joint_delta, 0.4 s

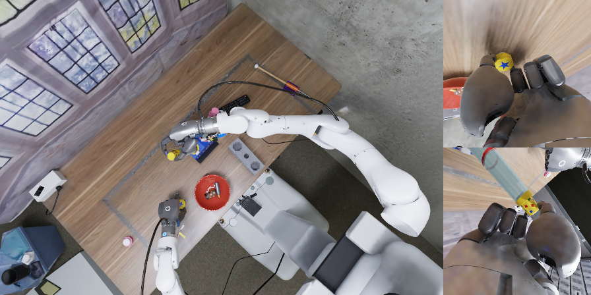R joints -12 -30 -48 -96 4 -16 26, 608 118 274, -18 76 -62, -98 -14 11, 28, tips -47 -143 235, -46 -183 236, -17 -140 135, 2 -140 134, 18 -144 125. L joints 54 62 18 -96 39 -27 -19, 481 266 23, 0 0 -100, 95 -32 0, 40, tips -63 140 229, -62 192 229, -28 144 137, -6 147 132, 11 152 128. Camera 395 82 1123, 11 -13 -98, -74 -68 0

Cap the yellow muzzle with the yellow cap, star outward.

R494496498505499511497472t500500500r500500500 L507516483477476507481460l500500500
